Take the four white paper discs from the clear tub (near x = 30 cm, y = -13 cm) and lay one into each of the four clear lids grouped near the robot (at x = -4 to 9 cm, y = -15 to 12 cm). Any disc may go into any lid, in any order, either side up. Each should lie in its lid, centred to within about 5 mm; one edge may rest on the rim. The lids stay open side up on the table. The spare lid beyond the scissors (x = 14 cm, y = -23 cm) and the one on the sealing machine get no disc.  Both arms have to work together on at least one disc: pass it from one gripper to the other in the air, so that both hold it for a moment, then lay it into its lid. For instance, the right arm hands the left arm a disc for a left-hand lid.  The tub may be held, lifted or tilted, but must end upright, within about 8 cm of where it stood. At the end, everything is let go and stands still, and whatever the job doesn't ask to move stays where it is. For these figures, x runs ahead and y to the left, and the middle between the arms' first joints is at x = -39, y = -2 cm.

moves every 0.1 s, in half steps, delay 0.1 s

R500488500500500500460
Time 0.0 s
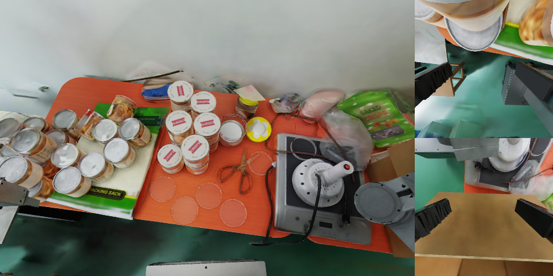C565 R627626272501600497498503600096e582613267 L360671275500600498600500505096e359655225

R500476500500500500460
R502472501500500500460e474456512
R502472501500500500460e466450510
R495472502502498501473
R499472502500500500488
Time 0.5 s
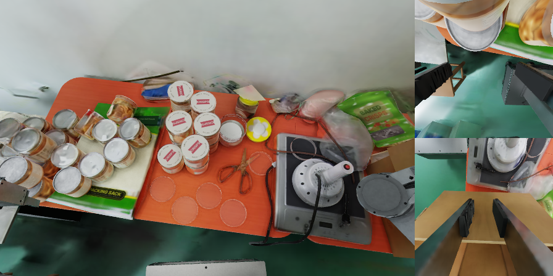C565 R627619272501600498498502600019e579606269 L360671275500600498600500505096e359655225

R500472500
R500478500e484466505
R502490501e482476500
hold
hold
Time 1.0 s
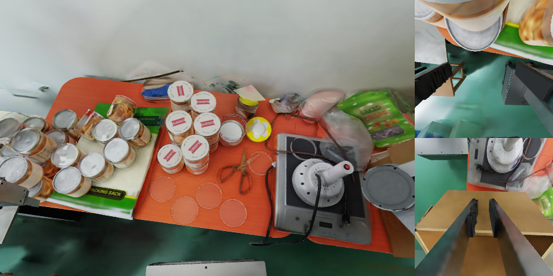C565 R627615272501600497498503600017e577600271 L360671275500600498600500505096e359655225

hold
Re500500500
R502502501496498500500e498500499
R504502500489498499500e496498498
R506504501483496498500e495498497
R507506504479496497500e495498497
R509506504475494497500e493498496
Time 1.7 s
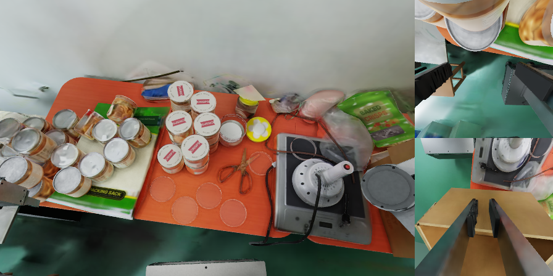C565 R628615272502599488496512599017e577600270 L360671275500600498600500505096e359655225

R513506506470490497500e493494496
R515508510468488493500e491494496
R514510516466486492500e491496496
R512510521466482492500e491494496
R514512527465476489500e489494495
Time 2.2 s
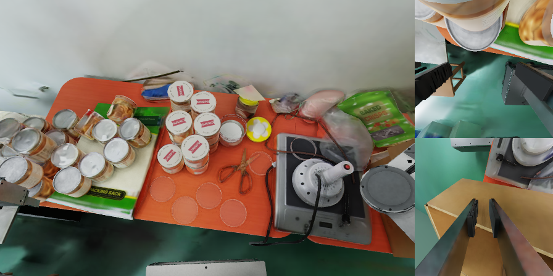C565 R633617276513590458486544589016e574598269 L360671275500600498600500505096e359655225

R512514535465472489500e489494495
R508518546463468489500e489494495
R504522555468464489500e489494495
R498528564470460488500e487494494
R488534574472456489500e487494494
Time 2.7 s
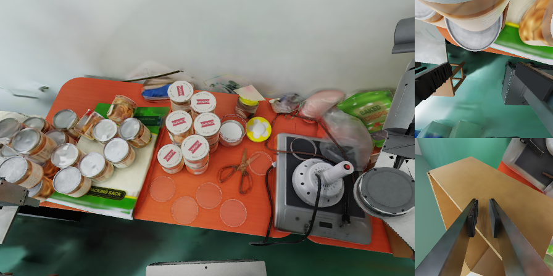C565 R635622287536572441470569566016e572597268 L360671275500600498600500505096e359655225

R475538583478450491500e489494495
R461544592481446493500e487494494
R445548593485446495500e491494496
R427552598487444498500e489494495
R409554598493442501500e489494495
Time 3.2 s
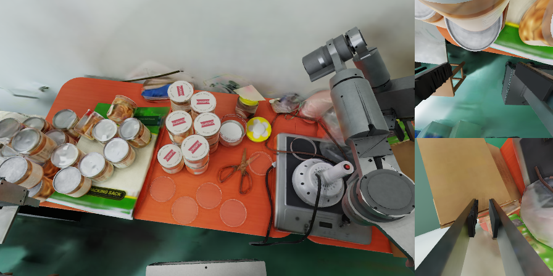C565 R623634314571557458451582529016e568596266 L360671275500600498600500505096e359655225

R392554592497442505500e487498491
R375552586501442507500e488498492
R361548579505442512500e488498492
R352538565506446514500e488498492
R346526554508448515500e495494497
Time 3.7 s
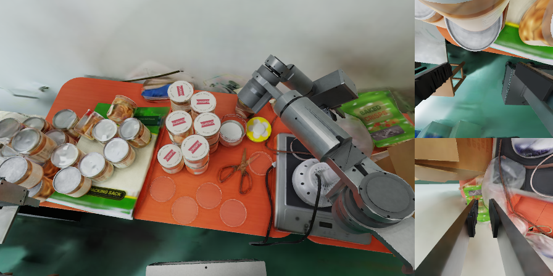C565 R588647337577563501437577500016e565595265 L360671275500600498600500505096e359655225

R340520544509450518500e492496494
R332516524507454521500e508500506
R340506517511460523500e507496508
R359492511513464520500e496498498
R366488501510466521500e496502496
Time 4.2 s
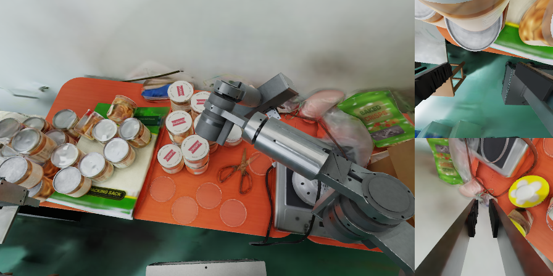C565 R551649344559573534429567481016e564594264 L360671275500600498600500505096e359655225

R382484495508472520500e494500495
R402482492507478517500e493498496
R420484490507482512500e495498497
R442486491505486509500e496498498
R469490496502492505500e498498499
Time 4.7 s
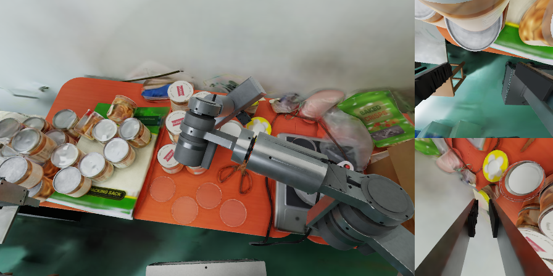C565 R523645343538577551425558469016e563594263 L360671275500600498600500505096e359655225

R486496497e498500499
R494500499
R496500500
hold
R496500498
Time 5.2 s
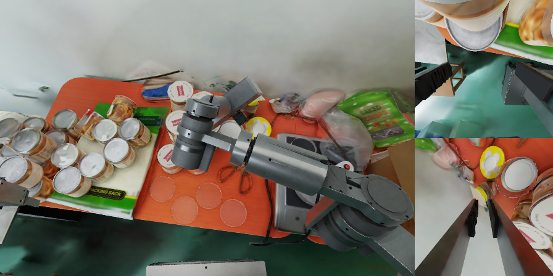C565 R522645343537577552425558468016e563594263 L360671275500600498600500505096e359655225

R496500498
hold
hold
R498524504493496505500e516508508
R500580509478484522500e559532529
R505624512464474540500e612560549
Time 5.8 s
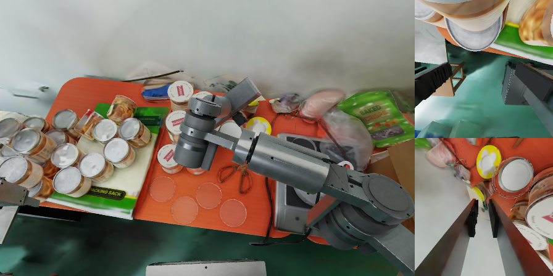C565 R521650343531582549423552462016e567596264 L360671275500600498600500505096e359655225

R512624512463470553500e646572547
R519586512472472557500e659570536
R528542511484482550500e640558520
R523512511494492535500e595536507
R513502506498498513500e538514501
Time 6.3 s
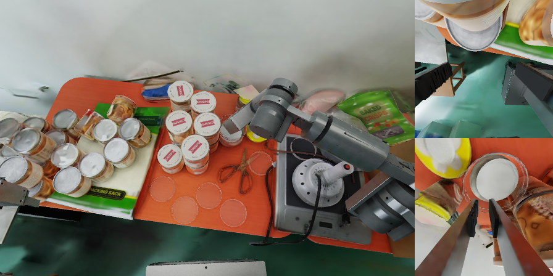C565 R523671346476593529424501435016e600611273 L360671275500600498600500505096e359655225

R504502502
R500500500
hold
hold
R500522500e500508496
R502562501e495522487
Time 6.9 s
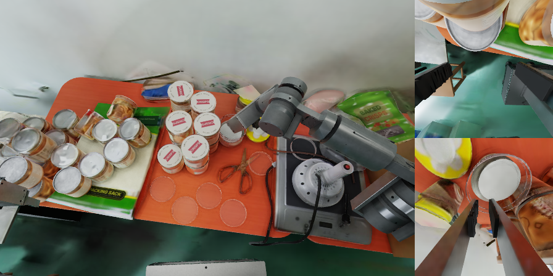C565 R524674347476593529424500435016e603613273 L360671275500600498600500505096e359655225

R503568499e495526484
R503534499e497512492
R501508498
hold
hold
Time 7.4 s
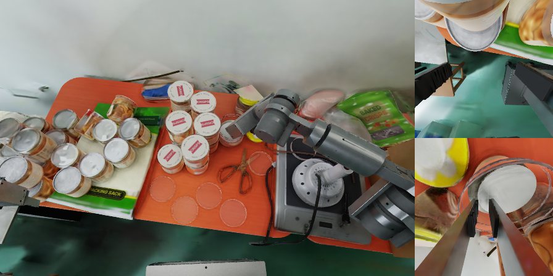C565 R524682347476593529424500435016e602616271 L360671275500600498600500505096e359655225

hold
R500500500500500500494
R500500500500500500494
hold
hold
hold
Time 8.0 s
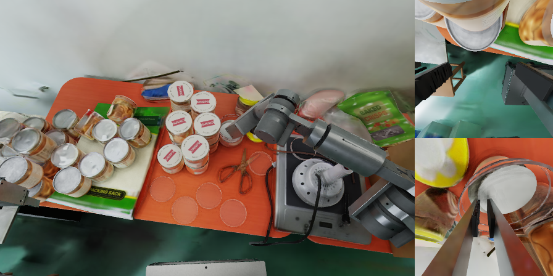C565 R524682347476593529424500435010e602616271 L360671275500600498600500505096e359655225

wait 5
R500500500500500500495
R500500500500500500495
R500500500500500500495
R500500500500500500495
R500500500500500500495
R500500500500500500509
hold
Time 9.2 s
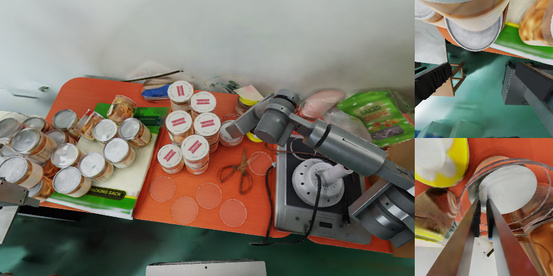C565 R524682347476593529424500435009e602616271 L360671275500600498600500505096e359655225

hold
hold
R498464504e502486510
R496388504e505454527
R498334504e507432535
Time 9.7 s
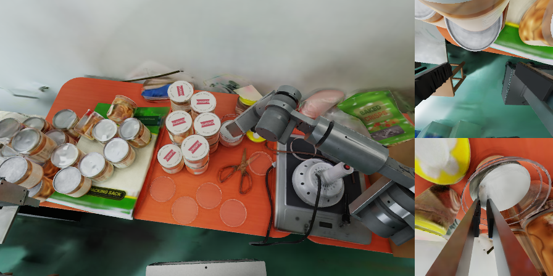C565 R524671347476593528424500435009e603613273 L360671275500600498600500505096e359655225

R502360501e506444528
R500438500e504476511
R499488502
hold
hold
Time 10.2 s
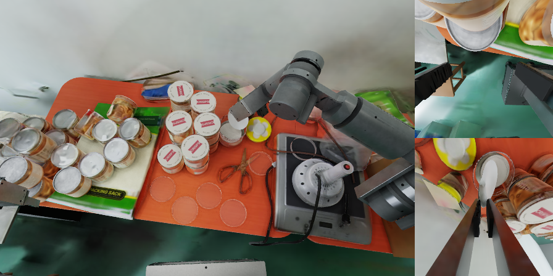C565 R524654347476593529424500435008e604605277 L360671275500600498600500505096e359655225

hold
hold
hold
hold
hold
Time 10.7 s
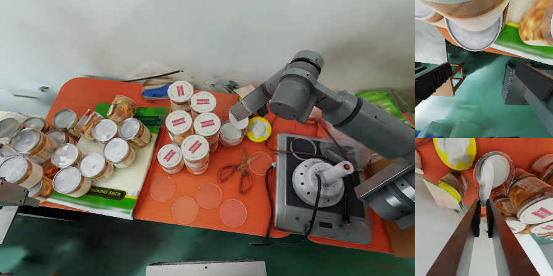C565 R524654347476593529424500435008e604605277 L360671275500600498600500505096e359655225

hold
hold
hold
hold
hold
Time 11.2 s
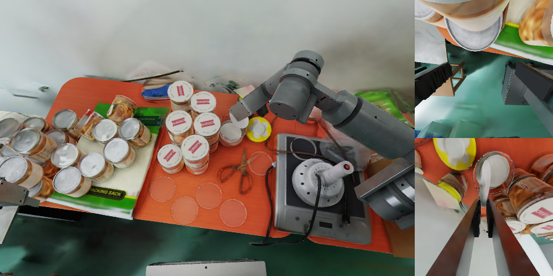C565 R524654347476593529424500435008e604605277 L360671275500600498600500505096e359655225

hold
R500498496e502500501
R497496487500504500500e504500500
R494496477500512500500e504500500
R493494465500516500500e506500501
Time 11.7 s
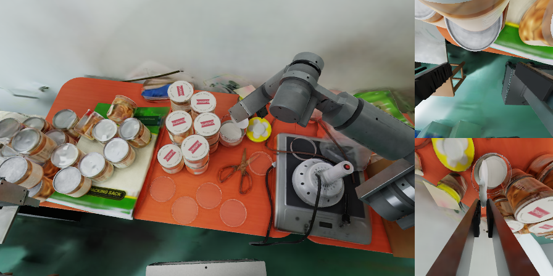C565 R523653344477593530421500439008e604605277 L360671275500600498600500505096e359655225

R491494455501516498500e508500502
R493496447501518498500e508500502
R494498444502522501500e511502501
R497500443502522501500e511502501
R500502442502518501500e509502500
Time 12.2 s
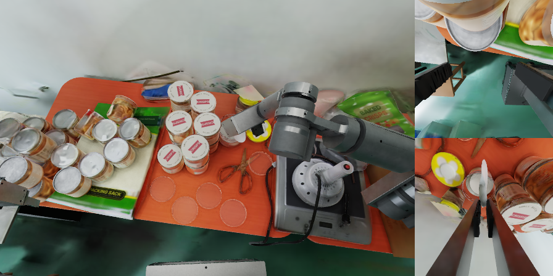C565 R521652329483592534411501455008e606605278 L360671275500600498600500505096e359655225

R502504445502516501500e509502500
R505506453502516501500e506500501
R503504466502512501500e504500500
R503502479e502500501
R501502494e502500501
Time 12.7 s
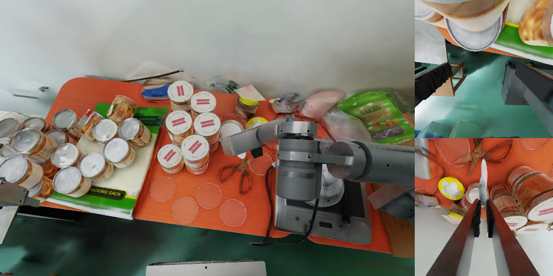C565 R522653319487592537406500466008e608605278 L360671275500600498600500505096e359655225

hold
hold
hold
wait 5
R497508487500504500500e493508496
R487528454499510497500e474526485
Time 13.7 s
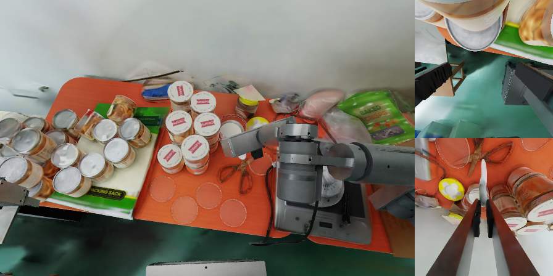C565 R522653318487592537406500467008e607606277 L360671275500600498600500505096e359655225

R474550413496514496500e451548469
R464562384496520496500e436564453
R461562362496524498500e429572440
R463550357499524502500e433570432
R469536369501522503500e440562432
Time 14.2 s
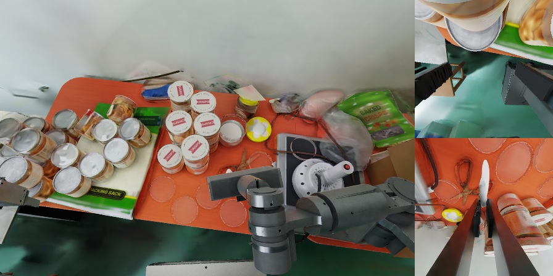C565 R514668287497593538401502488008e593620265 L360671275500600498600500505096e359655225

R474524394498518504500e451548440
R484512434498512504500e472528462
R493504474e489510486
hold
hold
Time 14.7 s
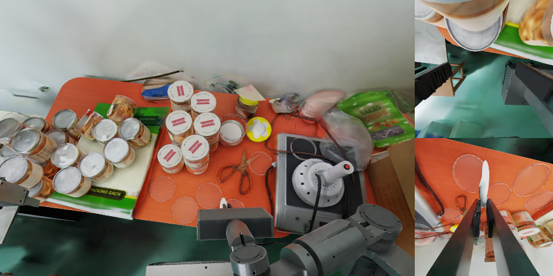C565 R511671272499593537400500498008e585629256 L360671275500600498600500505096e359655225

hold
hold
hold
hold
hold
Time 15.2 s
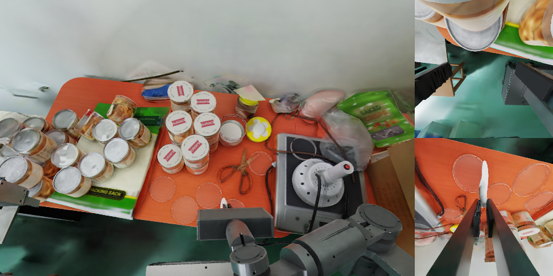C565 R511671272499593537400500498008e585629256 L360671275500600498600500505096e359655225

hold
hold
hold
hold
hold
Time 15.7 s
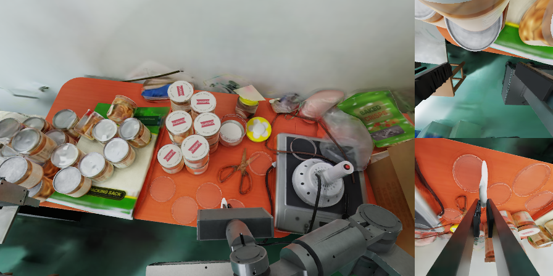C565 R511671272499593537400500498008e585629256 L360671275500600498600500505096e359655225

hold
hold
R533526505e538518501
R597576507e608550498
R612582504e622552493
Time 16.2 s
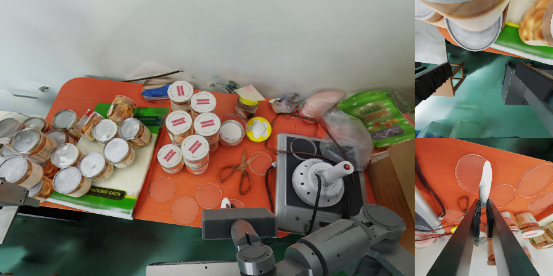C565 R520678273498593538400499497008e591631256 L360671275500600498600500505096e359655225

R561542499e563526493
R513510500
hold
hold
hold
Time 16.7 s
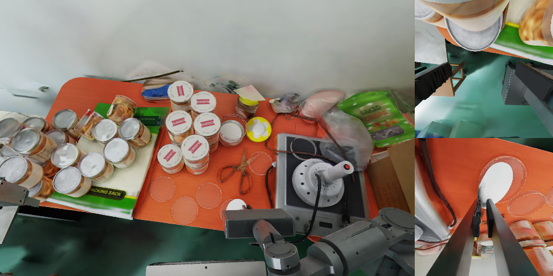C565 R527683273499593537400500498008e603637255 L360671275500600498600500505096e359655225

R497520501e504506496
R494558499e509516487
R496564498e510516485
R501532498e506508492
R500508500
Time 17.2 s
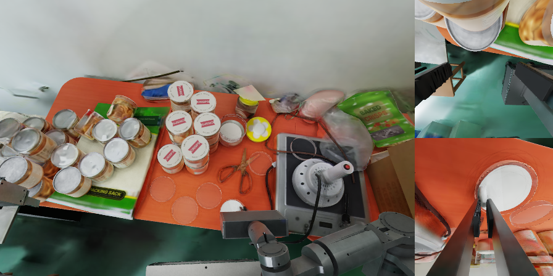C565 R526693273499593537400500498008e605639253 L360671275500600498600500505096e359655225

R500500500
hold
hold
hold
R500488500500500500514
R500476500500500500507
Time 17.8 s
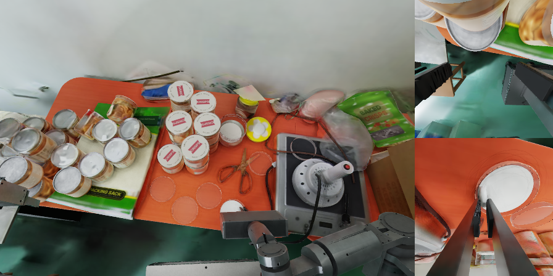C565 R526692273499593537400500498018e604639253 L360671275500600498600500505096e359655225

R499472502
R499476502
R498488499
hold
hold
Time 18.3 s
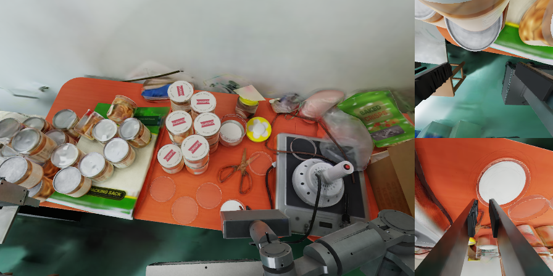C565 R526688273499593537400500498016e604637254 L360671275500600498600500505096e359655225

hold
R501500507500496500500e503496504
R499498529499492497500e506488514
R499496555498486495500e507476526
R498490577498480495500e513466537
R500482596497478496500e516456544
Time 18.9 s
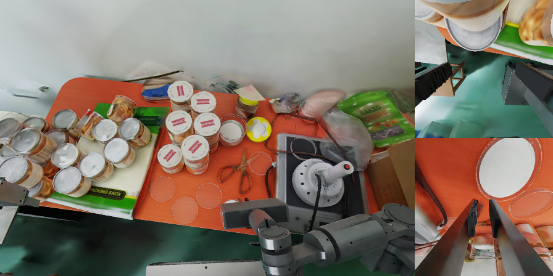C565 R525687283498593536401503486016e606633259 L360671275500600498600500505096e359655225

R502474608497476496500e520450545
R503464615498476499500e520446545
R502456613501478503500e522448542
R504454605503480504500e520450537
R505454594502484505500e516456530
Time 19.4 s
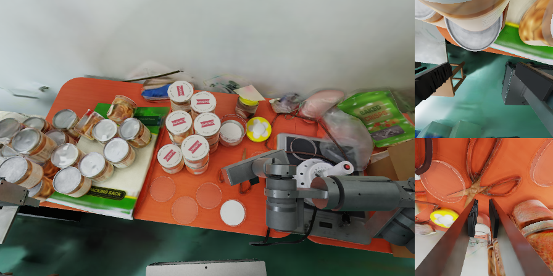C565 R525678313489594533407502464016e610621270 L360671275500600498600500505096e359655225

R506462570503488504500e514466522
R503476539502494501500e507480512
R501490516e503492504
R498498504
hold
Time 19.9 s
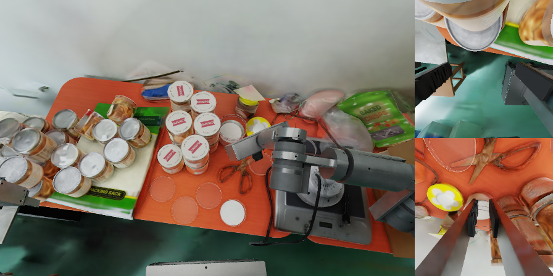C565 R526672323486593533409501459016e612614274 L360671275500600498600500505096e359655225

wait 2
R499498506500498500500e503502499
R496496522500492500500e496500500
R490496542500488500500e488498501
R490494557499484502500e482496500
R491494563501480503500e480496499
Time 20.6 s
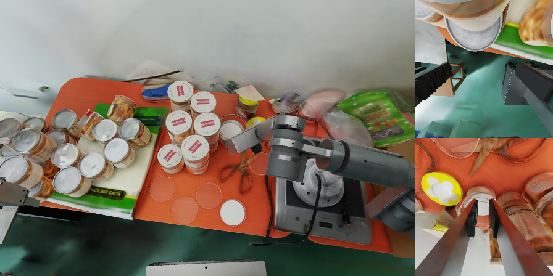C565 R525671329483593532412501452016e610614274 L360671275500600498600500505096e359655225

R493498564501480503500e476496499
R497502556500480500500e473494500
R498502550500484500500e474494498
R499504538499488502500e480496499
R499502520499492502500e491498500
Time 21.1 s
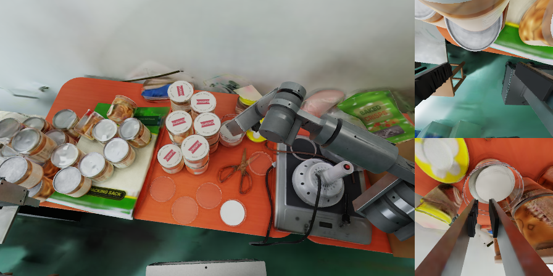C565 R524672346476593528423500436016e604613273 L360671275500600498600500505096e359655225

R499500506e498500499
hold
hold
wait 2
R501524503e500510496
R503566504e496524485
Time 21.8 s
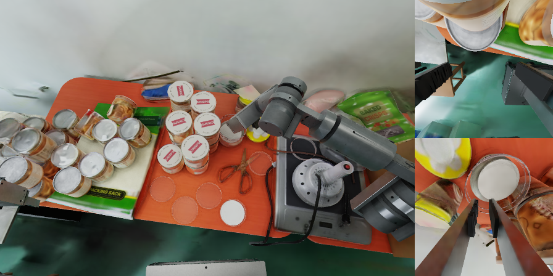C565 R523673347476593528424500435016e603613273 L360671275500600498600500505096e359655225

R504572500e497528483
R504536497e500514491
R501508498
hold
hold
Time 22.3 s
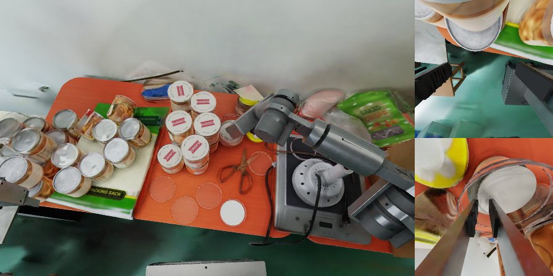C565 R524683347476593528424500435016e602616271 L360671275500600498600500505096e359655225

hold
R500500500500500500494
R500500500500500500494
hold
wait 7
R500500500500500500495
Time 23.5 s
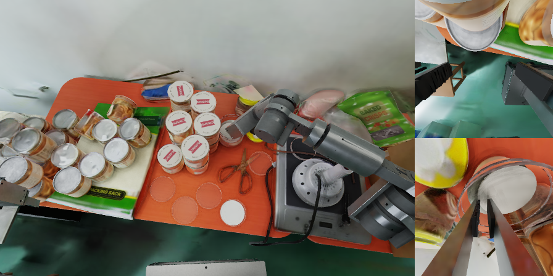C565 R524683347476593528424500435011e602616271 L360671275500600498600500505096e359655225

R500500500500500500495
R500500500500500500495
R500500500500500500495
R500500500500500500495
R500500500500500500509
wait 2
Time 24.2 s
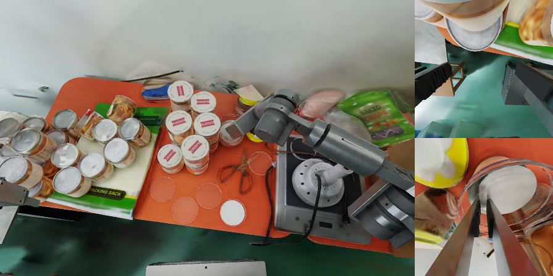C565 R524683347476593528424500435009e602615271 L360671275500600498600500505096e359655225

hold
R498464504e503488508
R496384504e506456525
R497330501e509432536
R502360501e510444529
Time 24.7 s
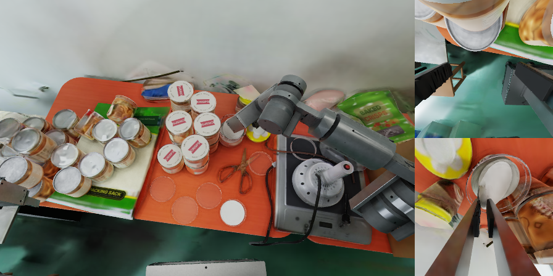C565 R524662346476593527424500435009e603611274 L360671275500600498600500505096e359655225

R501438503e505474512
R499490502
hold
hold
hold
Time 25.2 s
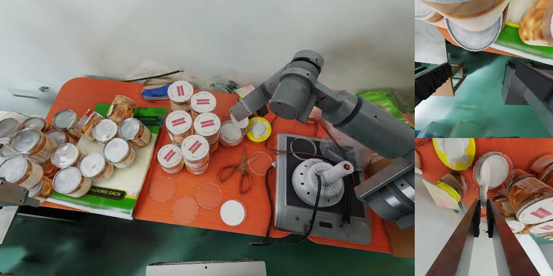C565 R524654347476593528424500435009e603605277 L360671275500600498600500505096e359655225

hold
hold
hold
hold
hold
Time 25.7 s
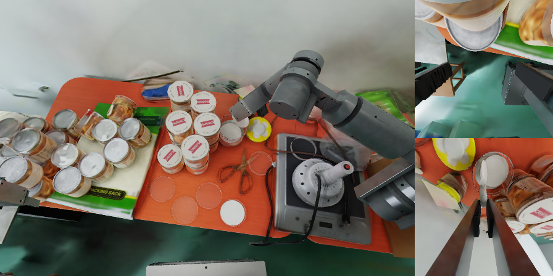C565 R524654347476593528424500435009e603605277 L360671275500600498600500505096e359655225

hold
hold
hold
hold
hold
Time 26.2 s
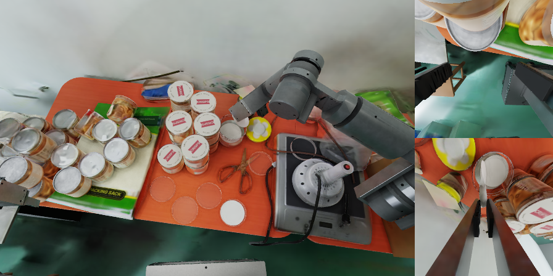C565 R524654347476593528424500435009e603605277 L360671275500600498600500505096e359655225

R499498484499498497500e503502499
R494492444495496493500e504504500
R497488403492492489500e507506499
R505488386492490485500e510508498
R513488397495490484500e505506498
